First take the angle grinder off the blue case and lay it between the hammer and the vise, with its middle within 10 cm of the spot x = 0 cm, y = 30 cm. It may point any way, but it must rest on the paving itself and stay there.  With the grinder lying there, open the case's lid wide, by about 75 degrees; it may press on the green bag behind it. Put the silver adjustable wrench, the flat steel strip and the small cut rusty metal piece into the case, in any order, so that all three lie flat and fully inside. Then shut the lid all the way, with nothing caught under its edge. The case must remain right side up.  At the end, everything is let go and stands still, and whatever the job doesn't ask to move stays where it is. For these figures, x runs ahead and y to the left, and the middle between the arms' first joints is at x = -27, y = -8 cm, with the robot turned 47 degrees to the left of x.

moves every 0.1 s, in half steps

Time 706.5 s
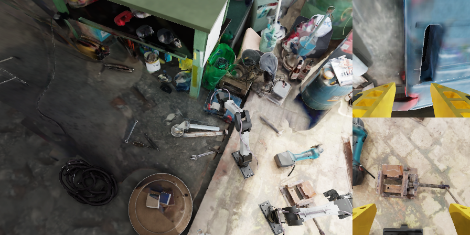C563 R732851289541590517541498409094 L596923475508598516541482589043

hold
L494512501
L492522502
L494538501
L494548501
L497552495
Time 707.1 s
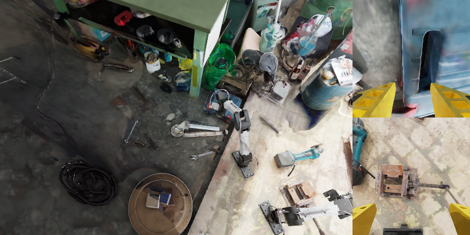C563 R732851289541590517541498409094 L595928477508598518541481589043

L499556483
L500552480
L500546480
L500540480
L498538481
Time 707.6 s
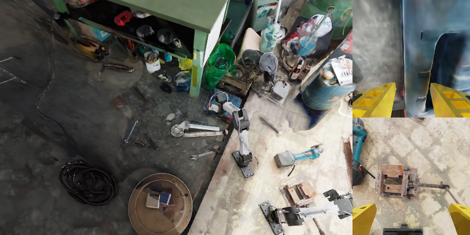C563 R732851289541590517541498409094 L595935477508598517541481589043

L496538478
L495538476
L495538476
L496538478
L501538482
